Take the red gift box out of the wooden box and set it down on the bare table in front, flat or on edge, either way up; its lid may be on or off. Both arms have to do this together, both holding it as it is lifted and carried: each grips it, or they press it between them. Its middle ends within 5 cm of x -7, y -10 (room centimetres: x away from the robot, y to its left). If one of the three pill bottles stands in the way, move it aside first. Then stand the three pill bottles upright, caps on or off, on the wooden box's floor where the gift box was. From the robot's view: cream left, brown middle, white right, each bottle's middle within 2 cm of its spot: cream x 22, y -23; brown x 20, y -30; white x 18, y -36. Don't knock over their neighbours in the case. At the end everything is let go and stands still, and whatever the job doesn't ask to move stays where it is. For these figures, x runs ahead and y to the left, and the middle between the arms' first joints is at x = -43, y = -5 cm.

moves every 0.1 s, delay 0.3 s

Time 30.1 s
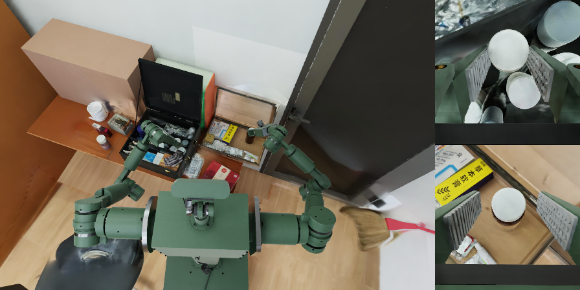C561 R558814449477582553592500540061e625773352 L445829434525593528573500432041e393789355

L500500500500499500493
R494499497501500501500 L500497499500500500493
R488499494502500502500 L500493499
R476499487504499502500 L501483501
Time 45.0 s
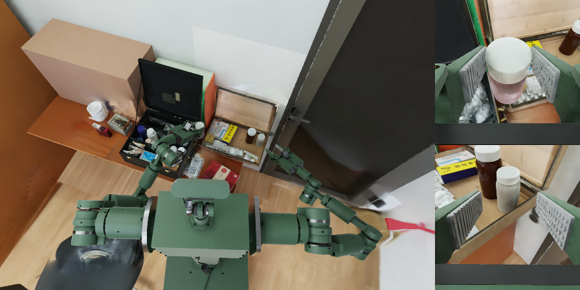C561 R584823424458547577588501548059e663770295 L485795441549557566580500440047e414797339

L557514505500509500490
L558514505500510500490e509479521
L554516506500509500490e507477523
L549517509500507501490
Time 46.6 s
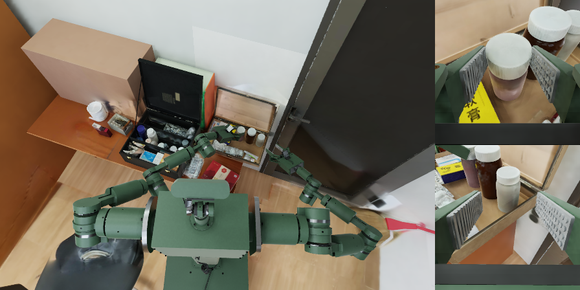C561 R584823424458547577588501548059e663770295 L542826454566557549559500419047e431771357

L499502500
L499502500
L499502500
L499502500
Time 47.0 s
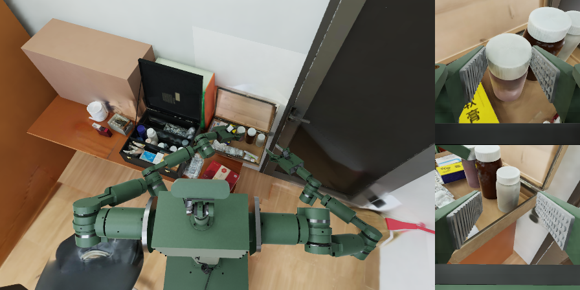C561 R584823424458547577588501548059e663770295 L542826454567556549559500419047e430770359

L499502500
L499502500
L499502500
L498502500
L498502500
L499502500
hold
L499502500
L499502499500500501516
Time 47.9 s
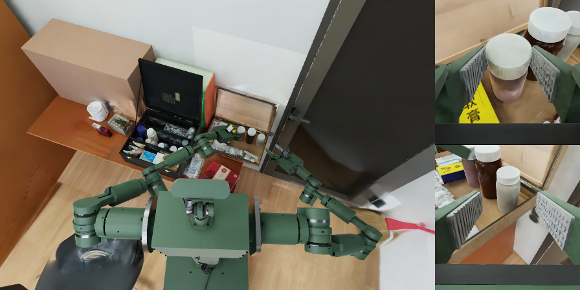C561 R584823424458547577588501548059e663770295 L542826454567556549559500419047e430770359

L499502499500500501516
L499502500499500500513
hold
L497497498
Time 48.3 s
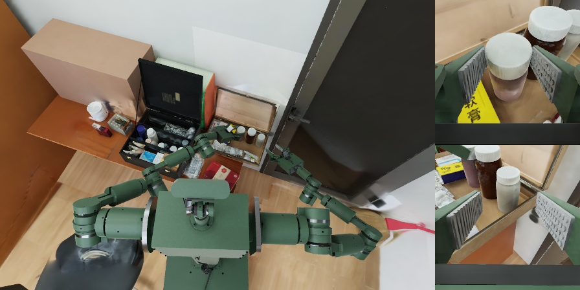C561 R584823424458547577588501548059e663770295 L542827454566557549559500419053e430770359

L493495495
L486492489
L481488485
L477482482
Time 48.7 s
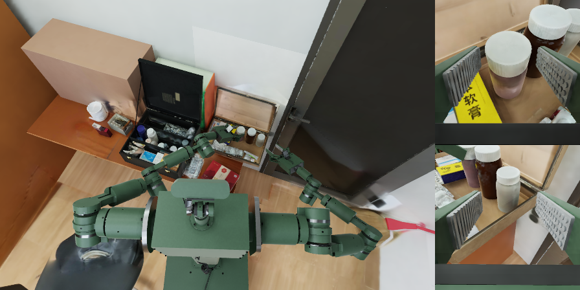C561 R584823424458547577588501548059e663770295 L541826453566557548559500419061e428772359

L474476480
L477475482
L481475485
L487481490
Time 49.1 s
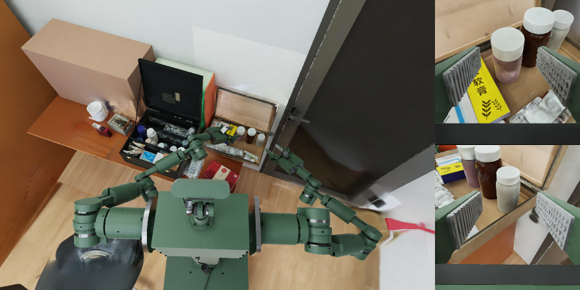C561 R584823424458547577588501548059e663770295 L532819446566557548559500419061e418782356

L492487494e500505495
L496493497e504504495
hold
hold
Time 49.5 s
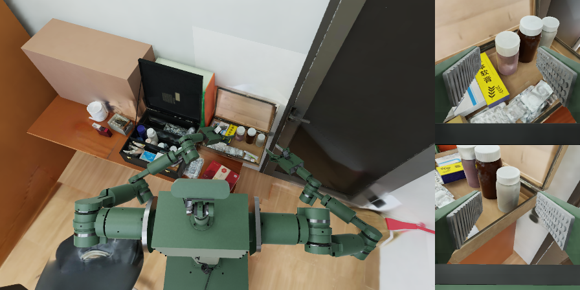C561 R584823424458547577588501548059e663770295 L524809441566557548559500419061e411786355

hold
hold
hold
hold
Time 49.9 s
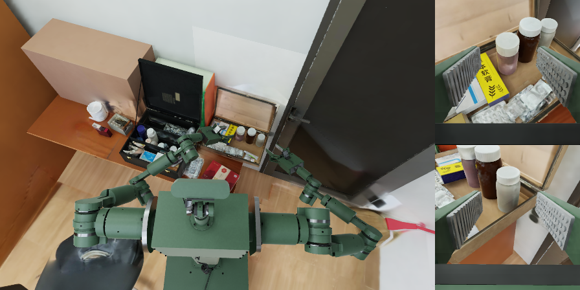C561 R584823424458547577588501548059e663770295 L524808440566557548559500419061e412787354

hold
hold
hold
hold
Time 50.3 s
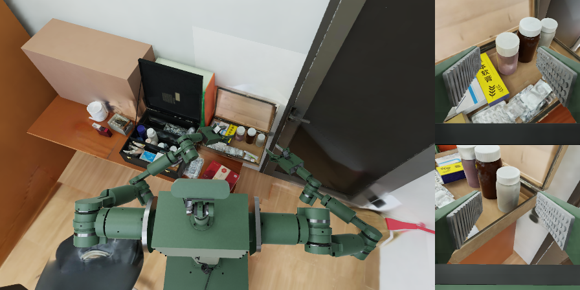C561 R584823424458547577588501548059e663770295 L524808440566557548559500419061e412787354

hold
hold
hold
hold
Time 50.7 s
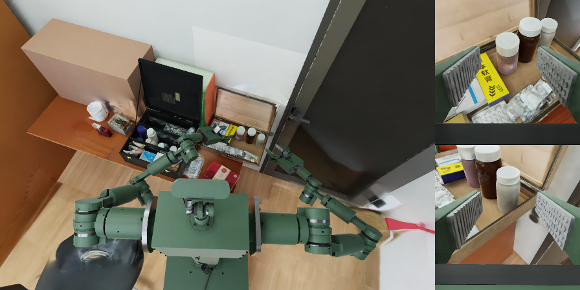C561 R584823424458547577588501548059e663770295 L524808440566557548559500419061e412787354

done
